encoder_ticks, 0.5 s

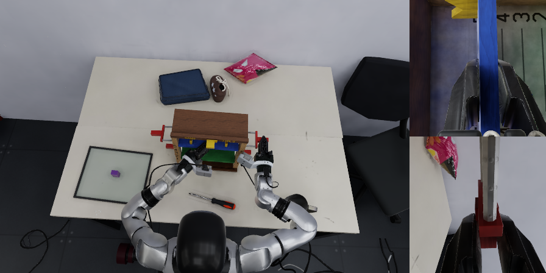R joints -52 -71 51 -32 -4 59 -13, 387 -206 200, 100 -5 -1, 1 -1 100, 16. L joints -49 41 -34 -18 39 11 -20, 363 -11 202, 73 -68 0, 0 0 -100, 13. Camera -18 10 1096, 42 -1 -91, 3 -100 2
1453,1246,2624,1683,2003,2725,1896,16,1487,2516,1661,1844,2497,2171,1820,13

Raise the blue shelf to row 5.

1415,1288,2664,1665,1977,2791,1908,12,1487,2516,1660,1844,2497,2171,1820,0
